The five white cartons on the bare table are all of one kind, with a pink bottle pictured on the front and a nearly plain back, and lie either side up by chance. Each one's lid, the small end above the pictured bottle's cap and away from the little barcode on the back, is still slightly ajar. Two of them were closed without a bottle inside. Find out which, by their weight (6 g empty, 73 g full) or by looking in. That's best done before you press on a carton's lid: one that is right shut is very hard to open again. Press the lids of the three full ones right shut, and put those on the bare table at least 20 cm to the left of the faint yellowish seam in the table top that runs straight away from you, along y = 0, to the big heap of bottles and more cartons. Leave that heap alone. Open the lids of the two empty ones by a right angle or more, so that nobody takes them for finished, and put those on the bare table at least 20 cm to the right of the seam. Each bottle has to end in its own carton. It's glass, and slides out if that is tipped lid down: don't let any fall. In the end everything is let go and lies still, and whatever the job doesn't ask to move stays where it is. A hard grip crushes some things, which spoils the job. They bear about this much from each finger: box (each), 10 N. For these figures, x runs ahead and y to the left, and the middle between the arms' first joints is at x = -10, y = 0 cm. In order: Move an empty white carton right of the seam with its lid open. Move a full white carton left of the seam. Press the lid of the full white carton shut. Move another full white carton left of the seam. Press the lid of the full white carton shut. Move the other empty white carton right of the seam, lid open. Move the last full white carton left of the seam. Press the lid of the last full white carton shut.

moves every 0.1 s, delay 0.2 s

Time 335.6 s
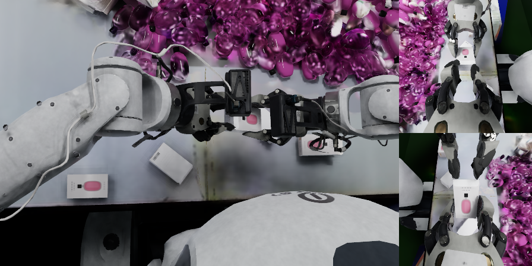C576 R561684285418558498497500600051e667591268 L555675284582557502502500400023e441636234

L502501499
hold
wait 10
L497498499
L493495499
R493501499500500498500 L483490502
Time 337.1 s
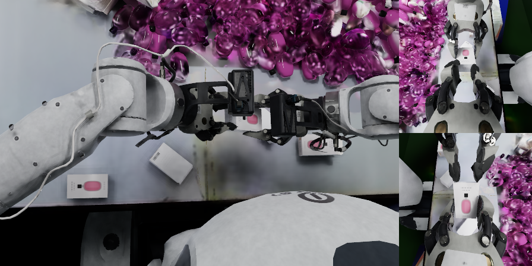C576 R562684285419558498497500600051e666591269 L555676285582558502502500400023e440635234

R489505499500501496500 L475487506500498500500
R476508497499500494500 L467487518501494501505
R466511495499500491500 L463488525501492501505
R453513492500499489500 L460490535500489502510
R447514490500499488500e453519532 L458492541500487502508
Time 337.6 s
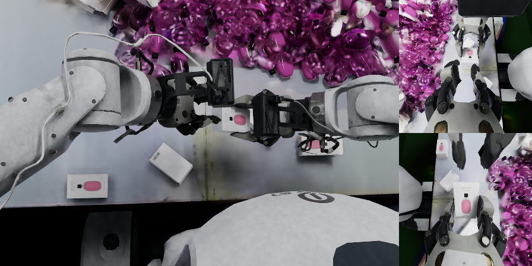C576 R552686284423564499499500600051e657593275 L543670290582557507508500400027e434628232

R444514489500499488500e447523529 L456493545501486502512
R443513491499500488500 L456493545500486502508
R443514491499499488500 L457492545500486502511
R443514493500499488500 L457492546500486502508
R444514493500500488500e433523506 L459492543500486502511
